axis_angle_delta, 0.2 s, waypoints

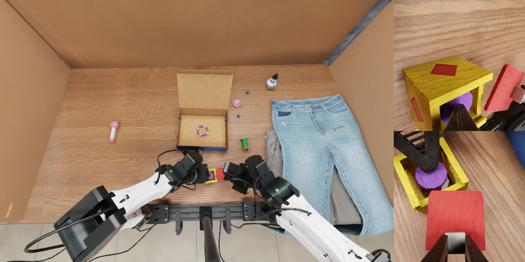R 138 -95 67, 26 58 -78, 92 -40 1, 13. L 143 -14 53, 5 -62 -78, 6 -78 62, 0. Camera 43 25 826, 36 0 -93, -3 -100 -1

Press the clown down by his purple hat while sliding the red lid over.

right position: 0.0 0.0 -0.5; rotation: -0.60 0.75 -0.28 0.5; gripper: 0.0
left position: 0.0 0.0 0.0
